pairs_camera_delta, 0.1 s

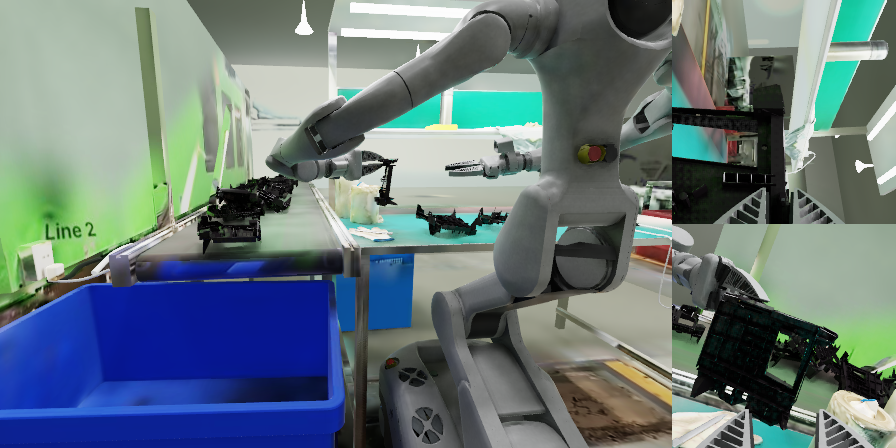R 418 -195 1200, -99 11 9, 1 -55 83, 38. L 151 -216 1142, 77 -18 62, -2 -97 -25, 13. Camera 242, 0 -98 -19

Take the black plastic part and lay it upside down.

R: position x=-13 y=-5 z=-5 rotation rx=-4.8 ry=+2.0 rz=+5.9 grip=+1 | L: position x=+33 y=-8 z=-14 rotation rx=-1.5 ry=+3.0 rz=-9.5 grip=-13
